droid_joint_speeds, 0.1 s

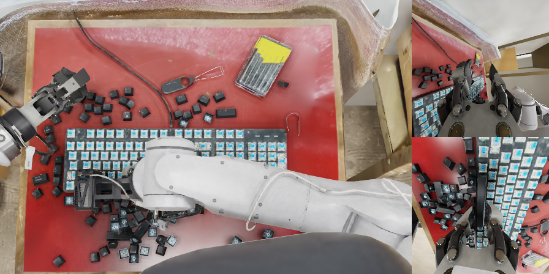R joints -37 -86 13 -81 -50 -11 71, 330 138 37, 9 33 -94, 99 -10 6, 24. L joints 54 -33 -36 -85 -35 -23 -20, 503 201 178, 62 -76 -20, -17 -38 91, 35. Camera 190 18 1005, 22 -2 -97, -11 -99 0

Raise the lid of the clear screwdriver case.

[0.10, 0.02, 0.02, -0.17, 0.12, 0.07, 0.17, 0.80, 0.00, 0.00, 0.00, 0.00, 0.00, 0.00, 0.00, 0.70]
